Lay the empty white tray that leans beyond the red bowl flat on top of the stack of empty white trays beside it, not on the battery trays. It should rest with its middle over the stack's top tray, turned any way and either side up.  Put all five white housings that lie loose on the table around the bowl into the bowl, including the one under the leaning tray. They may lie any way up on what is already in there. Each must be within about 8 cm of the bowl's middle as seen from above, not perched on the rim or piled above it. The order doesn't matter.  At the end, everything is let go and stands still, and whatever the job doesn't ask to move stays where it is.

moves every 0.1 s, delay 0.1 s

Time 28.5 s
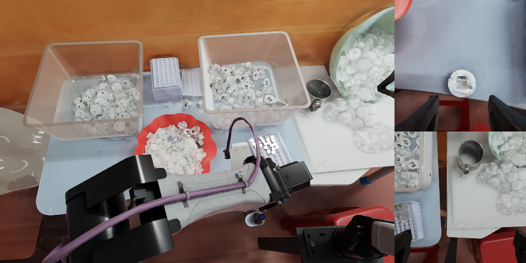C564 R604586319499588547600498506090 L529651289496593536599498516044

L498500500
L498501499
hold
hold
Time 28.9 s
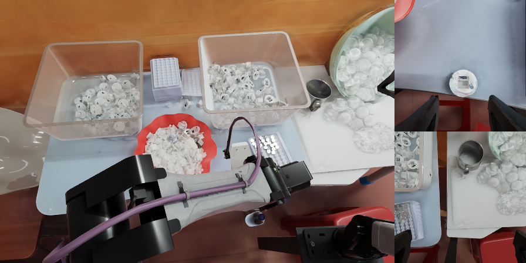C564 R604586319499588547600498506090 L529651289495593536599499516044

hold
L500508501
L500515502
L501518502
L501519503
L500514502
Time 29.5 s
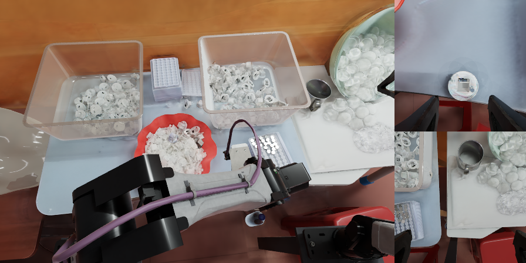C564 R604586319499588547600498506090 L529655289494593536599500516044

L500512503
L500511503
L499512503
L498513504
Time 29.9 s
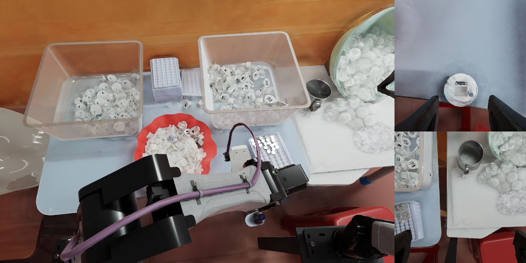C564 R604586319499588547600498506090 L530657289495593536599499516044

L498513505
L498510505
L497507504
L497505503
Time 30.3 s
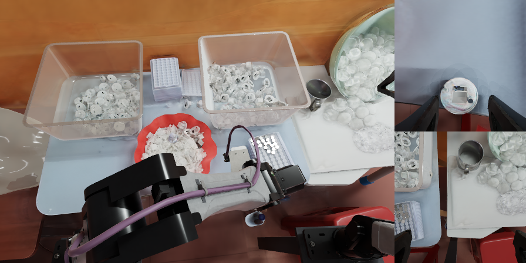C564 R604586319499588547600498506090 L530659290495593536599499516044

L497504502
L497504502
L496504502
L497503502
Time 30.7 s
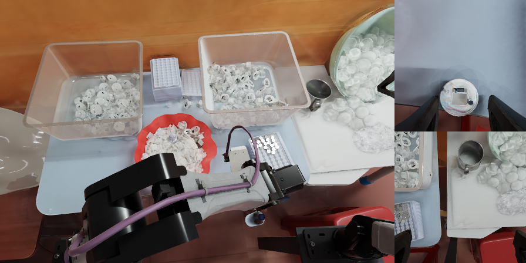C564 R604586319499588547600498506090 L529660290495593536599499516044

L499501502
hold
hold
hold
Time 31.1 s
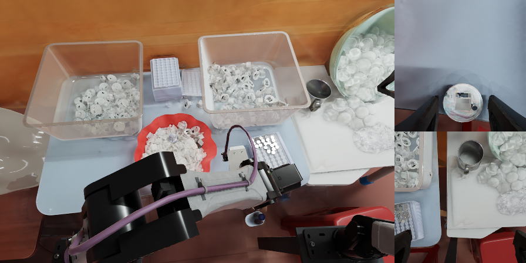C564 R604586319499588547600498506090 L529661291495593536599499515044

hold
L500500499499500499495
L500500499499500499495
L500500499500500500492
L500499499500500500492
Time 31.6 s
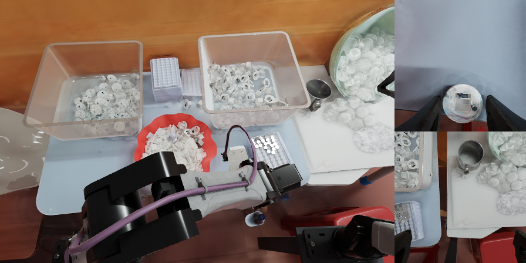C564 R604586319499588547600498506090 L529661291495593536599499515037

L500499499500500499492
L500499499500500499492
L500499499499500500492
L500499499500500500492
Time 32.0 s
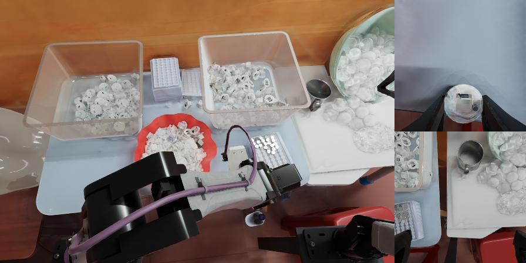C564 R604586319499588547600498506090 L529661291495593536599499515031

L501499499500500500495
L500499499500500500506
hold
hold
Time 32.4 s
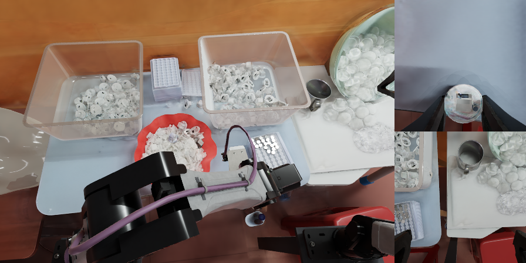C564 R604586319499588547600498506090 L529661291495593536599499515031

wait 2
L495485502499493498500
L490471504498487496500
L485458505497481493500
L484448509497477491500
L481448512497475490500
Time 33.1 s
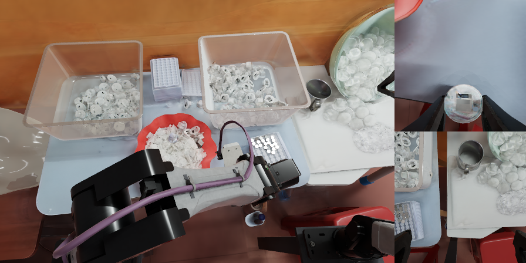C564 R604586319499588547600498506090 L525653292494594533596496529031

L477453512496474491500
L468465513496475492500
L464473515496475492500
L474482510497482493500
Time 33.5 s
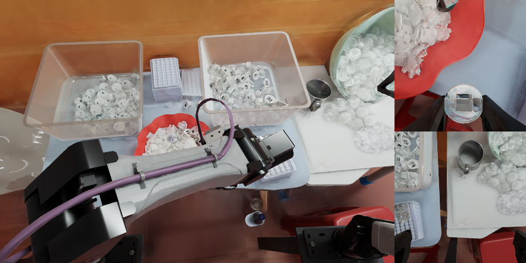C564 R604586319499588547600498506090 L517640297495595530585488552031

L471491510497483494500
L469497512496483493500
L473499511497486494500
L475500516499485492500
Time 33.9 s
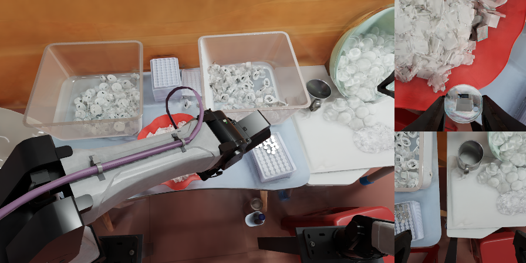C564 R604586319499588547600498506090 L505639301494597525574487567031

L482503515500488491500
L482506514500489491500
L486504514500490492500
L492504513501492493500
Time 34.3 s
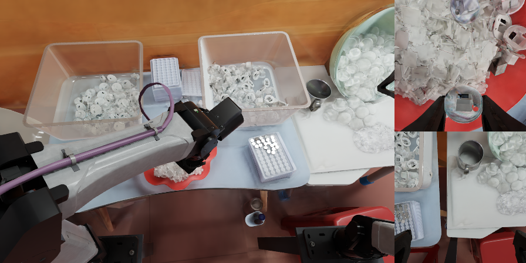C564 R604586319499588547600498506090 L497641305495597523564485575031

L498504510501495493500
L499506508501496494500
L499505507501496495500
L500503507502497495500
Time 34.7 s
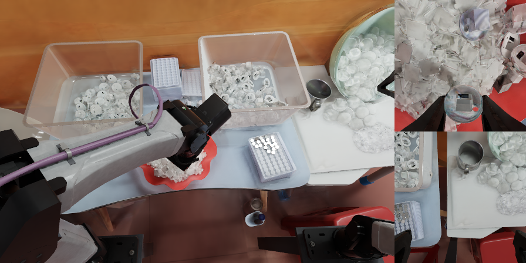C564 R604586319499588547600498506090 L495644306497597523560484578031

L500503507502497496500
L499503507502497496500
L500502508502497496500
L501500506502498496500
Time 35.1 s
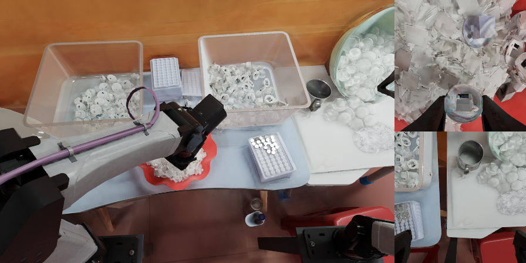C564 R604586319499588547600498506090 L494646307498597523558483579031

L503498505502498497500
L503497504501499497500
L503497504501499497500
L503497504501499497500
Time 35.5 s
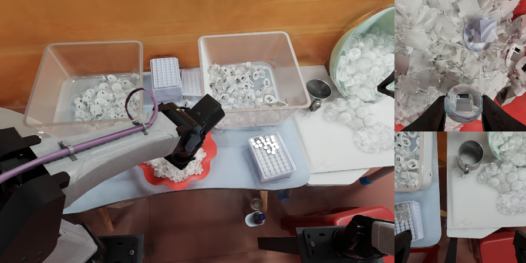C564 R604586319499588547600498506090 L494647308499597523558482580031

L503497504
L502497502
L501497502
L501498501
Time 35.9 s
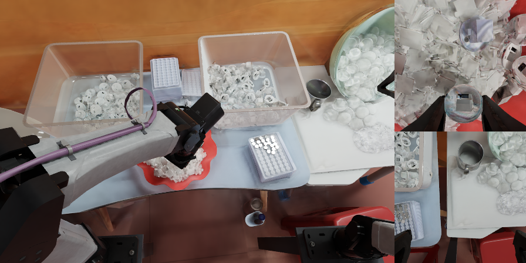C564 R604586319499588547600498506090 L494646308500597524557480580031

hold
hold
hold
L500498500500500500514
L500496500500500500511
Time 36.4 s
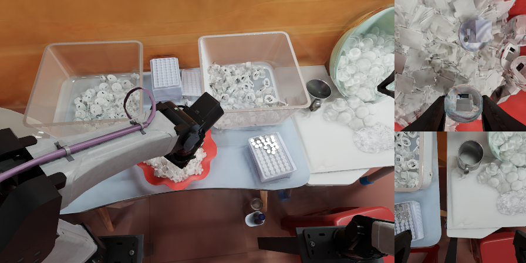C564 R604586319499588547600498506090 L494646308500597524557480580035

L500488500500500500506
L501480500
L500479515500495499500
L498483529499490498500
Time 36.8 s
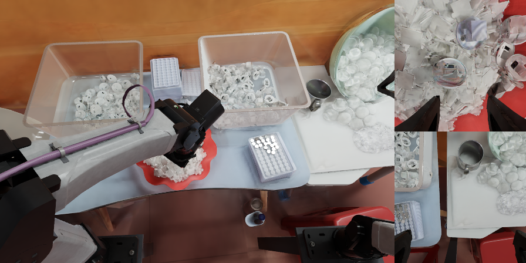C564 R604586319499588547600498506090 L495642310502597525556478580042

L495492531498488499500
L494501533495486500500
L495506531493486500500
L497504531494487500500
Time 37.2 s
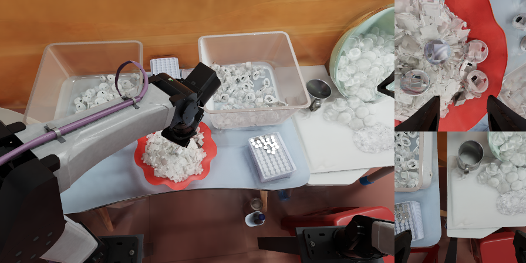C564 R604586319499588547600498506090 L494637322502597526542476587042

L496504534495486499500
L496505534495485499500
L497507527494487499500
L497509526494487499500
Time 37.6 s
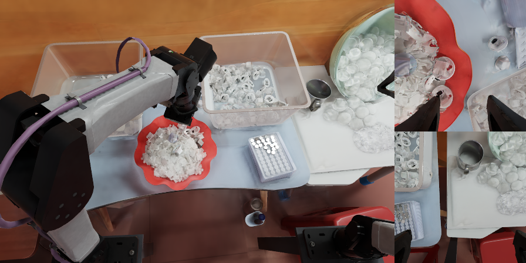C564 R604586319499588547600498506090 L493636336502597526527475593042

L497511525494487499500
L498516528494486499500
L497521528494486498500
L497520516494490499500
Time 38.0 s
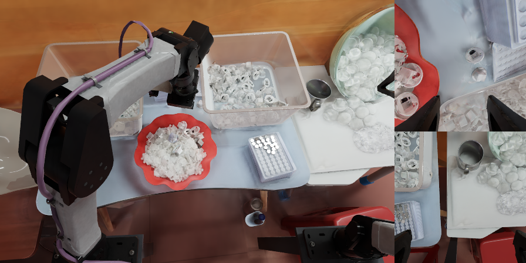C564 R604586319499588547600498506090 L493637347502597525513475596042

L498523510495492500500
L500523507496493500500
L502524510496494499500
L501524510497495499500
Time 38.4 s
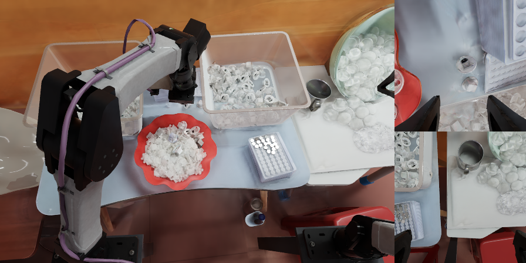C564 R604586319499588547600498506090 L493641350501597522505478597042

L500522509498496500500
L501520507498497500500
L503519506
L503520505498498500500
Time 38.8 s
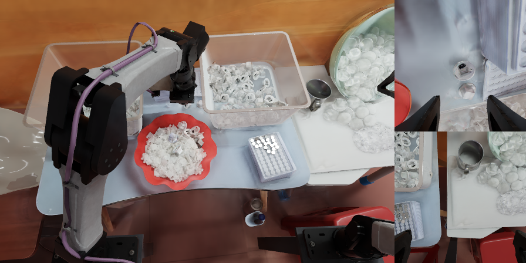C564 R604586319499588547600498506090 L492644352501598522502478598042

L502520505
L502520505498498500500
L501519504
L500517502
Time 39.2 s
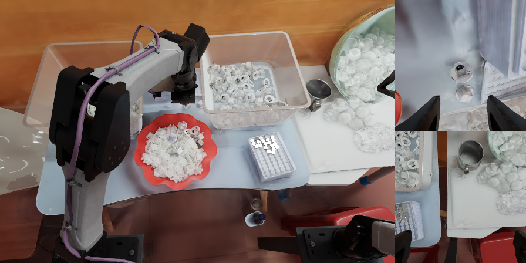C564 R604586319499588547600498506090 L493646353501598522500478598042

L500514502
L500512502
L501512501
L501512501
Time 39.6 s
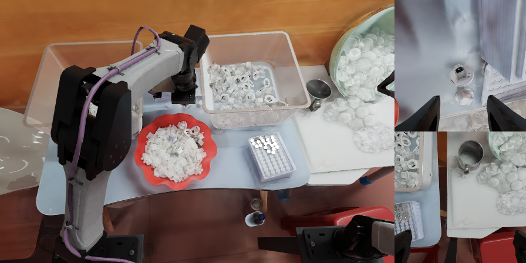C564 R604586319499588547600498506090 L493647353501598522499478598042

L500511500
L500507500
hold
hold
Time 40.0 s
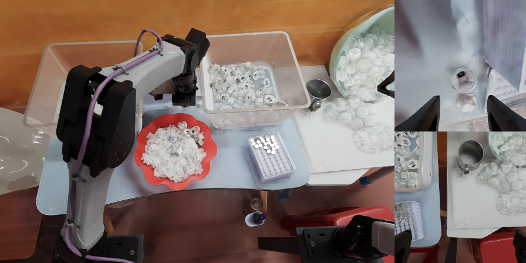C564 R604586319499588547600498506090 L493650353501598520499480598042

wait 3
L502509501
L504516503
L504517502
L504518502
L503515501
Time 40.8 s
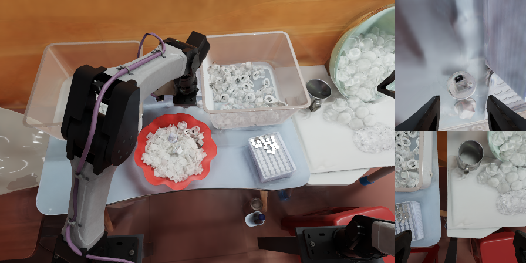C564 R604586319499588547600498506090 L494654355501598520499480598042

L503514501
L503514499
L502514498
L502513497
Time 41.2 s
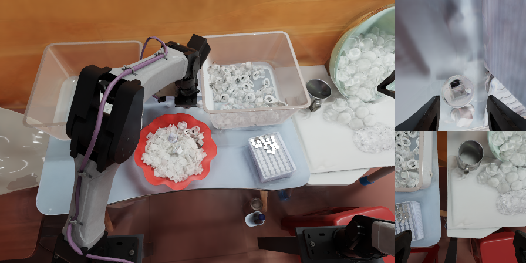C564 R604586319499588547600498506090 L495657356501598521499479598042

L501514496
L500515496
L500514495
L499512494
